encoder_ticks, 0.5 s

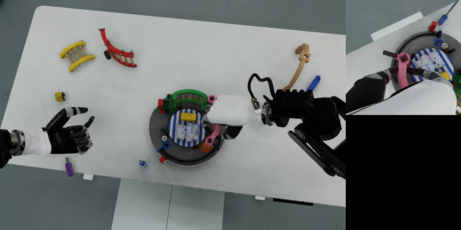R joints 70 -40 20 89 -105 36 29, 339 -85 103, -47 25 -85, 48 87 -1, 11, tips -25 138 199, -32 169 214, -39 127 163, -60 130 156, -82 134 150. L joints -120 69 68 -108 -89 6 28, 357 237 148, 84 -53 -12, -22 -13 -97, 35, tips 28 112 189, 30 182 200, 37 127 148, 58 132 142, 80 136 135. Camera 184 -1 773, 29 4 -96, 9 -100 -1
2839,1596,2274,3060,854,2458,2376,11,-25,138,199,-32,169,214,-39,127,163,-60,130,156,-82,134,150,685,2830,2823,821,1037,2115,2370,35,28,112,189,30,182,200,37,127,148,58,132,142,80,136,135

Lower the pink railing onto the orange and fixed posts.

2851,1615,2262,3023,850,2469,2405,0,-25,138,199,-32,169,214,-39,127,163,-60,130,156,-82,134,150,685,2830,2823,821,1037,2115,2370,39,28,112,189,30,182,200,37,127,148,58,132,142,80,136,135
